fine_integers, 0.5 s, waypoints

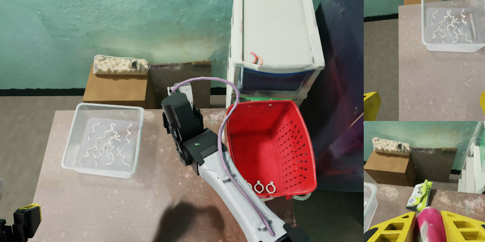R 532 -9 207, 79 9 -61, 14 -99 4, 22. L 250 350 285, 66 -5 -75, -7 -100 1, 94. Camera 153 -1 864, 46 -2 -89, -1 -100 1
53239,-914,20660,-27858,-2267,-13776,2239,24974,35026,28452,29086,-983,11017,9357

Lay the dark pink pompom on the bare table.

50571,-113,8271,-28232,-1957,-12573,1758,24972,35025,28476,29088,-985,11032,9393
